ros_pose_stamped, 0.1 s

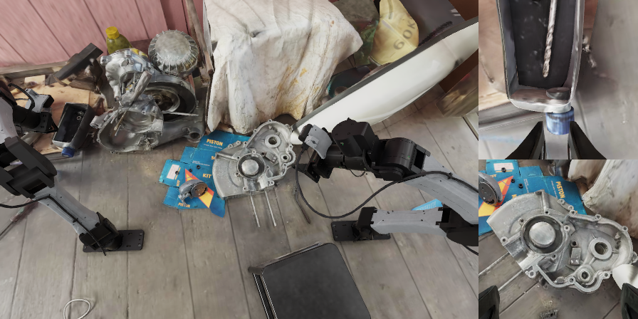R 165 -183 301, 45 57 -69, 86 -50 14, 85. L 374 655 157, 29 -3 -96, -11 -99 0, 19. Camera -156 15 936, 44 -3 -90, -4 -100 1
right_pose: {position: {x: 0.1654, y: -0.1828, z: 0.3013}, orientation: {x: -0.782, y: -0.482, z: -0.370, w: 0.138}}
right_gripper: {position: 0.0852}
left_pose: {position: {x: 0.3740, y: 0.6552, z: 0.1570}, orientation: {x: 0.988, y: -0.054, z: 0.145, w: 0.008}}
left_gripper: {position: 0.0187}

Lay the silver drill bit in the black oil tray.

right_pose: {position: {x: 0.1654, y: -0.1828, z: 0.3012}, orientation: {x: -0.782, y: -0.482, z: -0.370, w: 0.137}}
right_gripper: {position: 0.0850}
left_pose: {position: {x: 0.3566, y: 0.6563, z: 0.1768}, orientation: {x: 0.986, y: -0.023, z: 0.163, w: -0.002}}
left_gripper: {position: 0.0197}
